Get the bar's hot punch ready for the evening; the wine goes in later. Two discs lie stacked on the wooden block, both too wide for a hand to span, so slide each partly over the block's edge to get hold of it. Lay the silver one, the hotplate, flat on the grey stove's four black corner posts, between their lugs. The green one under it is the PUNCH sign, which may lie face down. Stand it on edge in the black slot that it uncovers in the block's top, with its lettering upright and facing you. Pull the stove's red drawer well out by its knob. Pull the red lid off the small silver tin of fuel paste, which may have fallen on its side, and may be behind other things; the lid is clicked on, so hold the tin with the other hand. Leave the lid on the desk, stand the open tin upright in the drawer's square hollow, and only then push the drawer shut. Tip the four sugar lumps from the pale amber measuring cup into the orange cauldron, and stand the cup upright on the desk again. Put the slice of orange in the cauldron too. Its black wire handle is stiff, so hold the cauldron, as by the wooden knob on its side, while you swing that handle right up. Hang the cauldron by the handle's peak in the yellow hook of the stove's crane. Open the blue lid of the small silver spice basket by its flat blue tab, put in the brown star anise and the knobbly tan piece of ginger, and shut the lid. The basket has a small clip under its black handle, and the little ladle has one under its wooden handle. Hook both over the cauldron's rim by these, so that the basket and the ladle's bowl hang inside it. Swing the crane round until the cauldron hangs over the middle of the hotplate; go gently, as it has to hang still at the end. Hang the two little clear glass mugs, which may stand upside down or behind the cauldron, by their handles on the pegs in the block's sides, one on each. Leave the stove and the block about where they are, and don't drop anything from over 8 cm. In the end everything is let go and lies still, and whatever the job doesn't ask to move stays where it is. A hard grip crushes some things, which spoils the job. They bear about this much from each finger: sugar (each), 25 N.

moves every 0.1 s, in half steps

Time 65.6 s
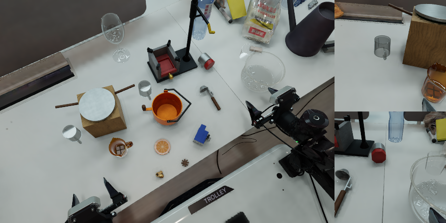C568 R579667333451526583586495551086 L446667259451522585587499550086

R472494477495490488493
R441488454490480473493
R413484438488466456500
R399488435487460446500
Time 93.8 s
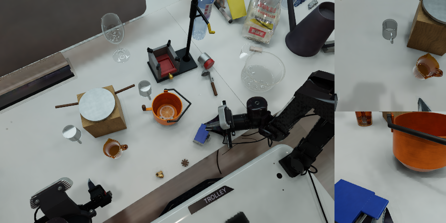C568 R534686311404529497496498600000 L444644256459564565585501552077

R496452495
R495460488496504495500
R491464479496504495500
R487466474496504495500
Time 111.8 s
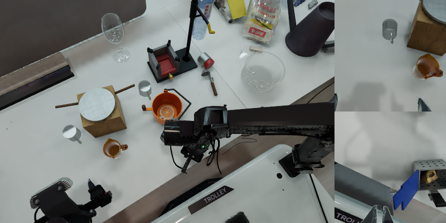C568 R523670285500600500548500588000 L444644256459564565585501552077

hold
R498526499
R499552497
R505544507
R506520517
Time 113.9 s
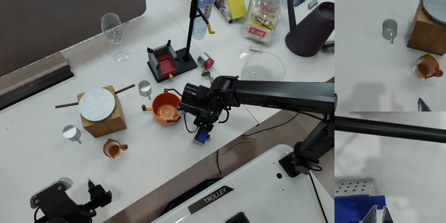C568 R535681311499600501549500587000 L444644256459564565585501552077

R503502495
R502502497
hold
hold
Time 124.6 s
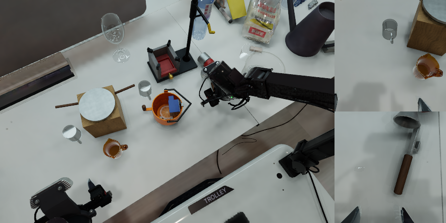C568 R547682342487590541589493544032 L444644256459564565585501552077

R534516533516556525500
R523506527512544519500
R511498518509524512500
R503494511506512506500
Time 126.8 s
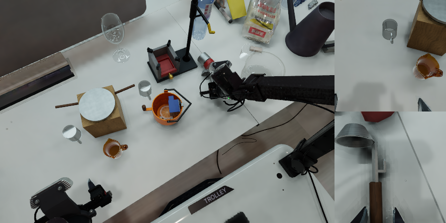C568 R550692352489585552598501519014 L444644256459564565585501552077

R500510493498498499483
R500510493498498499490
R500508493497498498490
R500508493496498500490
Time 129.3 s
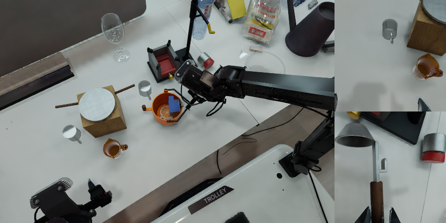C568 R530669343497583555558456569011 L444644256459564565585501552077

R449422489526430432490
R448422491526430432490
R448426491526430432490
R449428492527432430490
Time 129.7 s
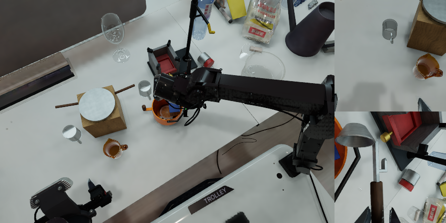C568 R517657339502577564498436577011 L444644256459564565585501552077

R449432492526434427490
R449434492526434427490
R452440491527436425490
R452444491527436425490
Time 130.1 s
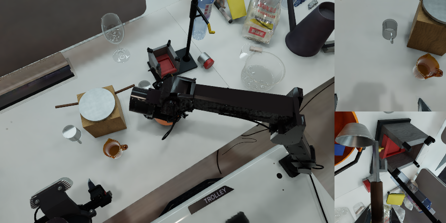C568 R504649335504568574439443555011 L444644256459564565585501552077

R456456493528438424490
R457462494531440423490
R463480497531444423490
R468494500531446426490
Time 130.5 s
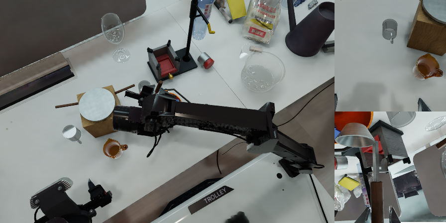C568 R496648332503558582406473523011 L444644256459564565585501552077

R478514506527460446490
R486524508522474466490
R494514510516488488490
R496508511513496501490
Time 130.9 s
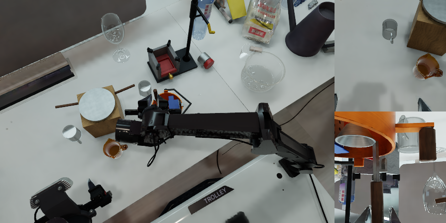C568 R493661331501551586400502500011 L444644256459564565585501552077

R498486511512500507490
R500470512512502507490
R502460513512504507490
R503460511510504506490
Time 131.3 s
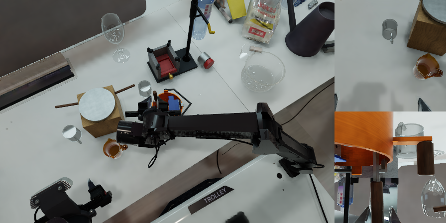C568 R492662331500551586400502499011 L444644256459564565585501552077

R503462511510504506490
R503466511510502506490
R502474508507502504490
R501482505
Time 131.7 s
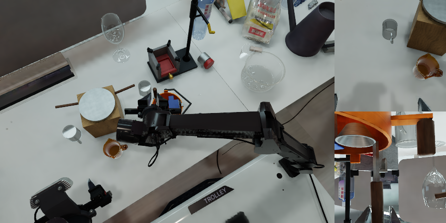C568 R492659332500547588400500500011 L444644256459564565585501552077

R501492503
hold
hold
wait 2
R494510499496498502490
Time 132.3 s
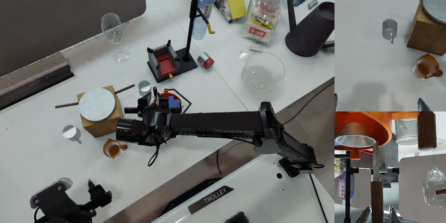C568 R492658332500547588400499500011 L444644256459564565585501552077

R486518496493496505490
R488518497493498505490
R493512496495498501490
R496518495
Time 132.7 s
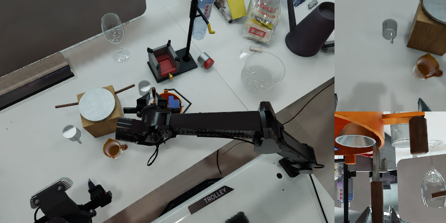C568 R491659332499548588400497500011 L444644256459564565585501552077

R496528495
R496534495
R498536496
R498526496
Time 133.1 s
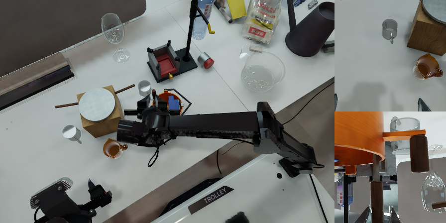C568 R491663332499548588400497500011 L444644256459564565585501552077

R498516496
R498512496
R498512496
R498512496
R498512496
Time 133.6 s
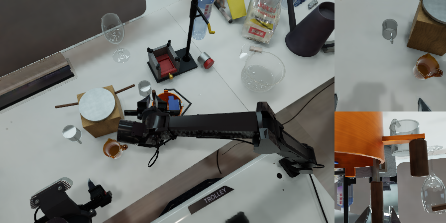C568 R491663332498548588400497500011 L444644256459564565585501552077

R498510496
R499508497
R500504500
hold
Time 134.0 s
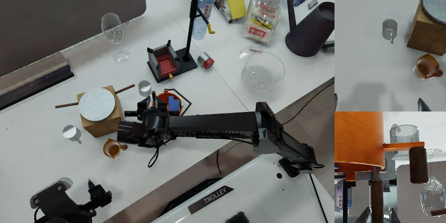C568 R491665332498549587400497499011 L444644256459564565585501552077

hold
hold
R500500500497500501516
R500500500499500502516
R500500500500500500511
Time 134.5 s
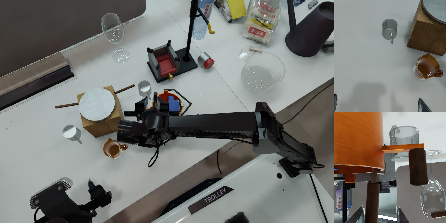C568 R491665332498550587400497499025 L444644256459564565585501552077

hold
R500496500
R500496500
hold
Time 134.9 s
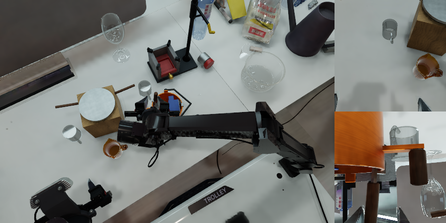C568 R491665332498550587400497499025 L444644256459564565585501552077

hold
R500486479
R503474458
R523482456487504523500 L524506523493512500460
R544498468476510542500 L552514546487522499460
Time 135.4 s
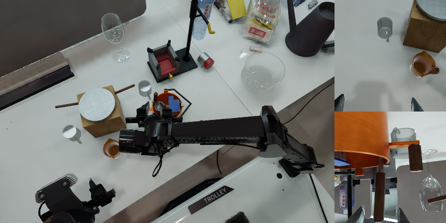C568 R494662325495553584400492500025 L448645260464566566589503546054

R555498481463514564500 L572524576479534500465
R556498486459514578500 L578530593474540501484
R554504483457508582500 L578534609473548503494
R549506482459504583500 L572530615475554504500
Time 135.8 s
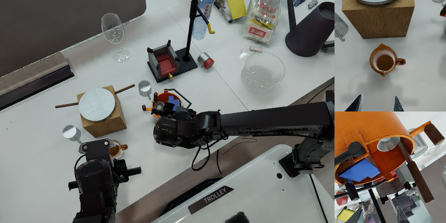C568 R509663323475566571414452514025 L463653278483579559598508518029

R546508480464500583500 L569530621477560503500
R545508482466498582500 L571532622477564503500
R535514483471494574500 L567536624477568503500
R528516484477492568500 L562538621476572502500
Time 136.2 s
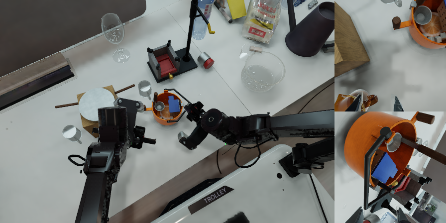C568 R522668320445560558442422526025 L475660304504588548597509476029

R517518487483490553500 L548538609474570501500
R508514491488492541500 L536538597476568502500
R495502493492494526500 L519528567481554501500
R490492494495496516500 L505522540484542500500
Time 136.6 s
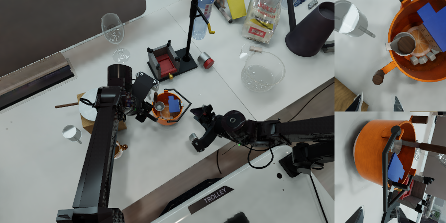C568 R525671319433552553457414529025 L481667323518593532581504441029

R490490497497498510500 L497506512489524498500
R495496497499498506500 L500502496494510499500
R495498497497498505500 L505496491
R495496497 L505496496
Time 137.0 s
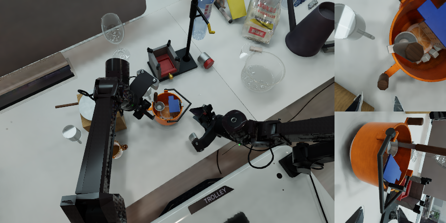C568 R524671319432550553459414529025 L480668324519594528577503436029

R495498497 L505496496
R497498498 L504498493
L503498495
hold
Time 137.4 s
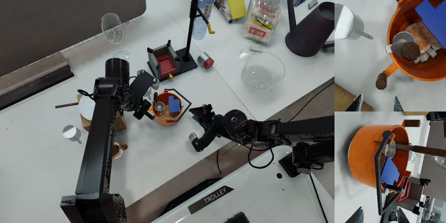C568 R523670319431550552460413530025 L480668324520594527577502436029

hold
hold
hold
R483512513 L506522506
R468524528 L513546510
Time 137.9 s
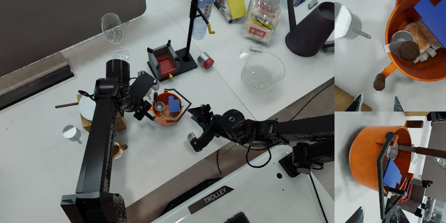C568 R522673320431551552459414530025 L481670323521594526576501435029

R462520529 L514550515
R465510524 L512546519
R479502513 L503526515
R490498506 L498510511
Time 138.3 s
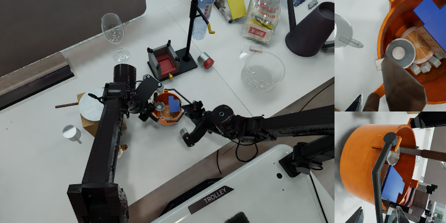C568 R518676324431551552460414531025 L483677325521594526575501434029

R495494501502498501475 L497504505502498501471
R497494501503498499475 L497504505502498501471
R497496501503500499490 L498504503501498498486
R497498501501500498495 L498504503500498500488
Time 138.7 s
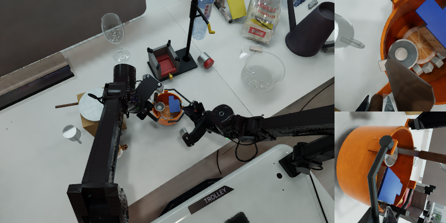C568 R517675324431550552460413530006 L483677325521594527576502434013

R497498501500500500495 L499504502500498500488
R500498500500500500495 L499502502500498500488
hold
hold
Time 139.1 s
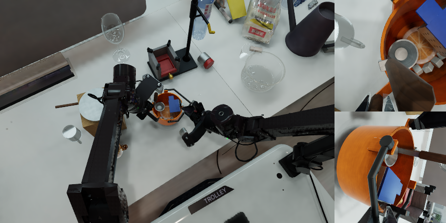C568 R517675324431550552459414530006 L483677325521594527576502435013

hold
hold
hold
hold
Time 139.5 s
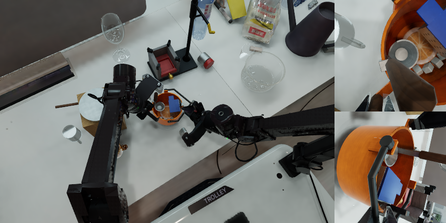C568 R517675324431550552459414530006 L483677326521594527576501435013

R497486501517498494495
R497472501532496488495
R490458501547490483495
R484450500555482481495
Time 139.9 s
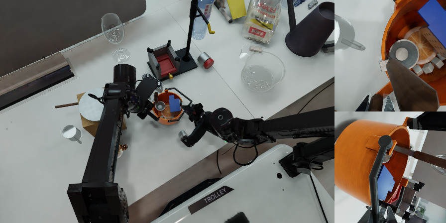C568 R517672324434546559452413514006 L483677326522594528577501436013

R476450498555474481495 L497502498
R468450495553468480495
R460452493547460479495
R458456489544454479494
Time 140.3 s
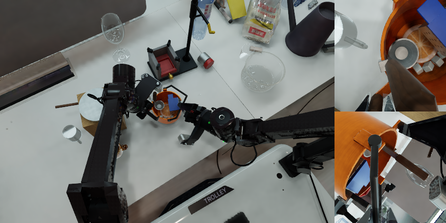C568 R513665325430539560441422481006 L483677326521594528578501437013

R452464486535448479495
R449470484531444479495
R450482483522446474495 L504500498
R450486478517448471495 L506500497
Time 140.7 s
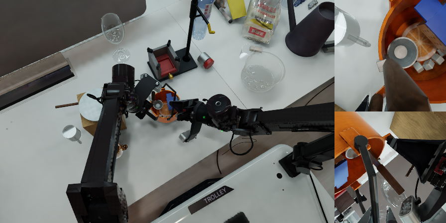C568 R505660325422543545438437453006 L481677326519594528578503437013

R459494479509460473495 L506500497
R468498479504470477495 L509500496
R478500483503480488495 L509500496
R484500484499484497495 L508500498
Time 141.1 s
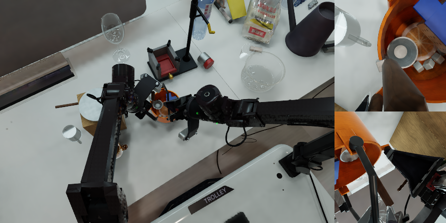C568 R501660324424552538436447444006 L481677326519594528577503437013

R488500484499488502495 L508500498
R490500485499490502495 L508500498
R489500487499490502495 L508500498
R489500487499490502495 L508500498
R490500485499490502495 L508500498
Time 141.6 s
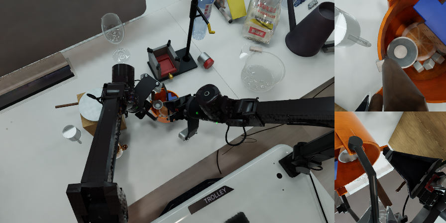C568 R501660324423552537437447443006 L481677326519594528577503436013

R492500486499492502495 L506500497
R493500489499494502495 L506500497
R493500489497494501495 L506500497
R494500490 L506500497
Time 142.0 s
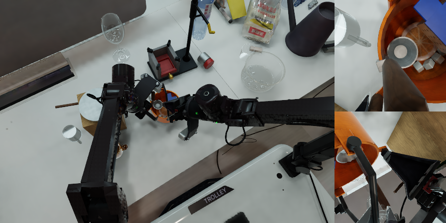C568 R500660324422552535438448441006 L481677326519594528577503436013

R496500491 L506500497
R498500492 L507500500
R499500495 L507500500
R500500496 L507498500
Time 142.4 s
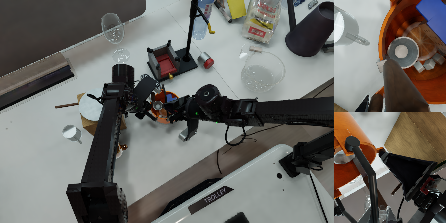C568 R500660323421552534439447441006 L481677326519594527577503436013

L506498501
L506498501
L505498503
L505498503
R506500501497502510495 L506498501502502497519
R510500503496500519495 L505498503502502497519
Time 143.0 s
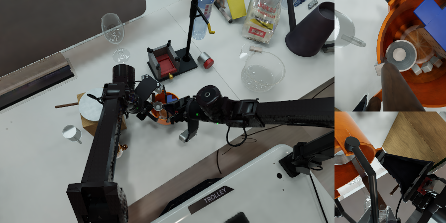C568 R500660321419550532442444441006 L483678325522594526576500435023

R506500506498500515495 L500498504502500501514
R505498512503504506495 L489496507504496505500
R505498512504506500495 L480466498504498505500
R505498515504506500495 L474436489
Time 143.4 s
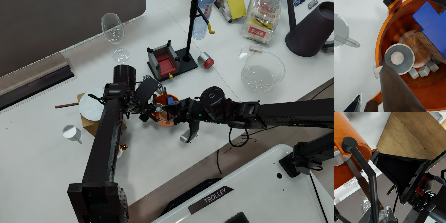C568 R500660320416547529446440441006 L484676324523594525576499434030

R505498515504506500495 L472420449511474504500
R507498520505510499495 L466424416521448508500
R518476522507514500495 L441440399526426511500
R527454518505514499495 L423448402530418513500
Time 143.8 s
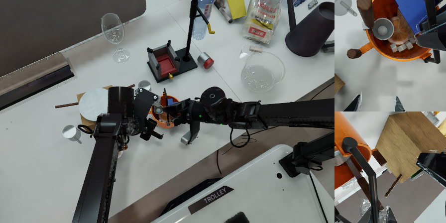C568 R501659319417548528446440441006 L483663305518590539590502456031

R554444506505520499495 L406450402532418512500
R574438499507524504495 L398450400532420512500
R589442503509532505495 L391452400531420511500
R593450510508538502495 L391452398532422509500
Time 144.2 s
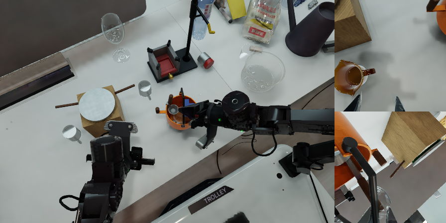C568 R515651315420548537440440447006 L472655283497581558600504498031

R595448523508546502495 L386454397532426509500
R596444530508552502495 L382456393529428510500
R595444543508560502495 L386464402525436510500
R595444555506566501495 L392470410520442509500
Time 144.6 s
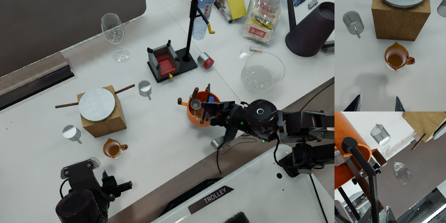C568 R531643317433548557427441465006 L455647264474569567593500536031

R587434573507574504495 L411478435514456508500
R578430584509580505495 L429484452508468509500
R559434598510582503495 L452492472501480510500
R544440604509580501495 L466494483498486511500
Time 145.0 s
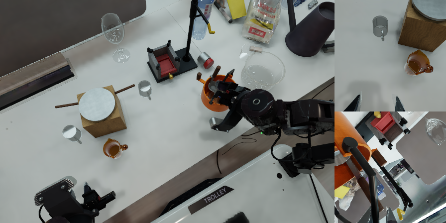C568 R540634330462548579420440498006 L447645258466565568588497547031

R522446605510570499495 L472496488497488510500
R505448602512564500495 L472496488497486510500
R489454595512552500495 L470496487497486510500
R481456588513546498495 L470496487497484510500
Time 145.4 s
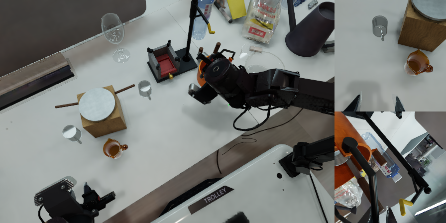C568 R535629347487549586424439523006 L447645257465565568588497548031

R485460570514536496495 L475496490497488510500
R494464554515528495495 L482496494499492506500
R512468535514520492495 L492494498
R526468522514516492495 L496496500
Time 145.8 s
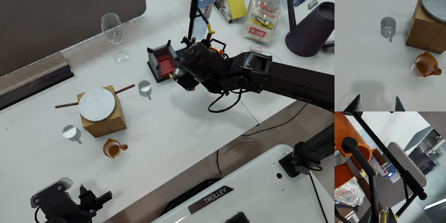C568 R528628354494550587427439530006 L444645256461565565586500552031

R532468516516514493495 L497496501
R530470515516514493495 L498496499
R530468515515514495495
R530468515515514495495
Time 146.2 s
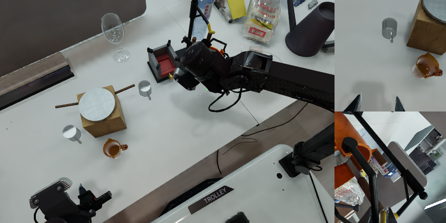C568 R529628354495550587426440531006 L444644256460564565585500552031

R529470514515514495495
R525470512515514495495
R524470511514512496495
R521470512515512497495
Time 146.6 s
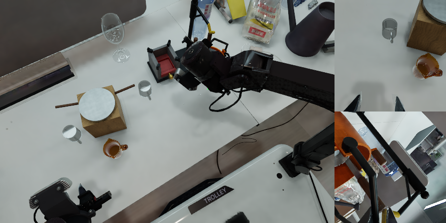C568 R530628354496550587425441531006 L444644256460564565585501552031

R519472511514512499495
R519474511514512499495
R516480509510508499495
R509486505507506500495
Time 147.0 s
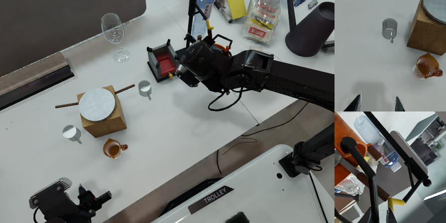C568 R532625356501545589426440531006 L444644256460564565585501552031

R502494501
hold
R497504498
R497504498
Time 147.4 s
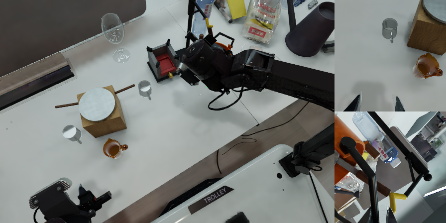C568 R533624356502543590426440531006 L444644256460564565585501552031

R497504498
R497504498
R497504498
R497504498
R497504498
R497504498
R499506495
R501508491
R502510489
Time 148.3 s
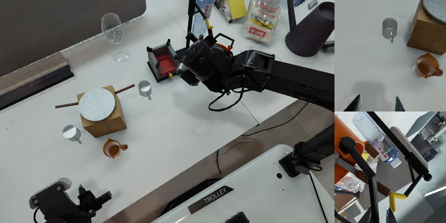C568 R533624356502543590427439531006 L444644256460564565585501552031

R504512489
R504512489
R503510490
R504512489
